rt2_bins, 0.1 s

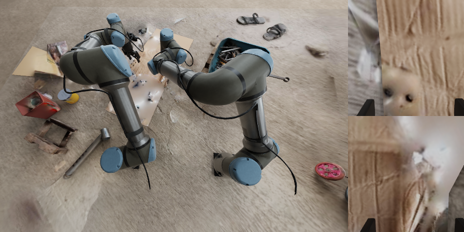R 670 131 32, 2 9 -100, -26 -96 -9, 88. L 782 419 25, -4 -8 -100, -39 -92 9, 87. Camera 70 -1 764, 30 5 -95, 8 -100 -3

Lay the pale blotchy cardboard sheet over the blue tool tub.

0 128 127 123 128 128 128 0 127 127 125 128 128 128 0
